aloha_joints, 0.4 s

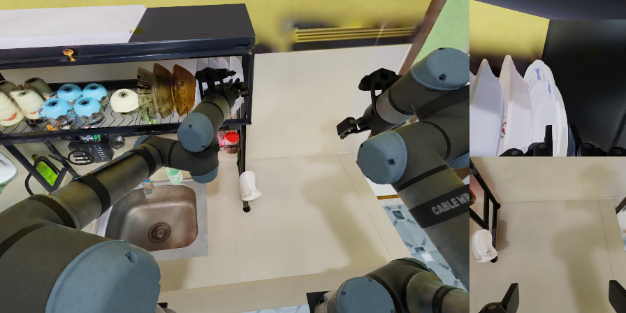R joints -72 -54 -112 -78 82 15, 376 -366 774, 45 -1 -89, 1 -100 1, 88. L joints -109 -91 -114 16 89 -12, 567 -32 845, 93 -34 -16, -30 -93 21, 20. Camera -124 -4 1261, 67 -2 -74, -6 -100 -3
[-1.897, -1.593, -1.988, 0.275, 1.549, -0.216, 0.22, -1.263, -0.950, -1.950, -1.363, 1.427, 0.260, 1.00]

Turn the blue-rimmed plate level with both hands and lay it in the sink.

[-1.891, -1.639, -1.945, 0.279, 1.542, -0.215, 0.16, -1.263, -0.950, -1.950, -1.363, 1.427, 0.260, 1.00]
